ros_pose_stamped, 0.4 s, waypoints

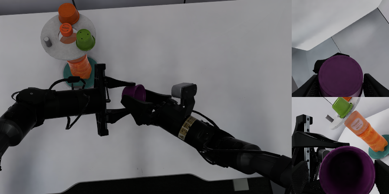R 317 -1 226, 64 75 -15, 42 -51 -75, 78. L 322 17 221, 18 -90 -38, 85 -5 52, 53. Camera 31 2 947, 37 -3 -93, -8 -100 0
right_pose: {position: {x: 0.3173, y: -0.0006, z: 0.2261}, orientation: {x: -0.758, y: -0.002, z: -0.424, w: 0.495}}
right_gripper: {position: 0.0781}
left_pose: {position: {x: 0.3217, y: 0.0171, z: 0.2214}, orientation: {x: 0.693, y: 0.460, z: -0.208, w: 0.515}}
left_gripper: {position: 0.0532}

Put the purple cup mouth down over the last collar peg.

right_pose: {position: {x: 0.3105, y: -0.0080, z: 0.2267}, orientation: {x: -0.758, y: -0.001, z: -0.424, w: 0.496}}
right_gripper: {position: 0.0784}
left_pose: {position: {x: 0.3218, y: 0.0170, z: 0.2215}, orientation: {x: 0.693, y: 0.455, z: -0.211, w: 0.518}}
left_gripper: {position: 0.0377}
